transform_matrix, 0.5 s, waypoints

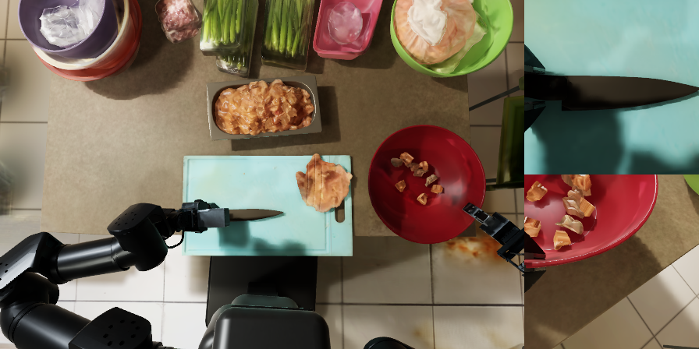R 298 -558 97, 48 18 -86, -41 -82 -41, 5. L 239 163 27, 4 -38 -93, -100 -9 0, 27. Camera 294 16 930, 8 1 -100, 6 -100 -1
right matrix: 0.774 -0.407 0.484 0.298 -0.545 -0.818 0.183 -0.558 0.322 -0.405 -0.856 0.097; gripper: 0.005
left matrix: 0.083 -0.996 0.038 0.239 -0.922 -0.091 -0.377 0.163 0.379 -0.004 -0.925 0.027; gripper: 0.027

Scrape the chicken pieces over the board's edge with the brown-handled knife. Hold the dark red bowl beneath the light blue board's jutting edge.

right matrix: 0.773 -0.406 0.487 0.306 -0.545 -0.819 0.180 -0.561 0.326 -0.405 -0.854 0.090; gripper: 0.000
left gripper: 0.000
